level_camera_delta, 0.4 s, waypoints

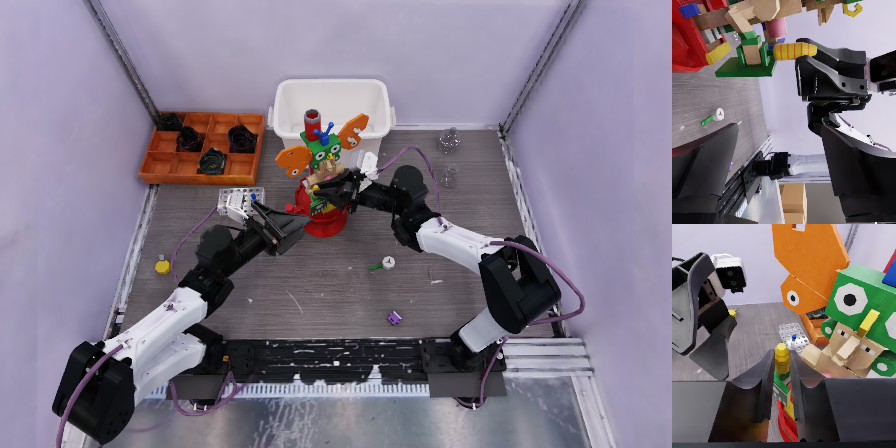R -32 699 488, -96 -10 24, 25 -10 96, 15. L -77 736 414, 72 4 69, 18 -97 -13, 86. Camera 968, 0 87 49, 100 0 0

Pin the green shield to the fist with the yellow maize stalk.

R498509501499500499485 L499500500500501500501
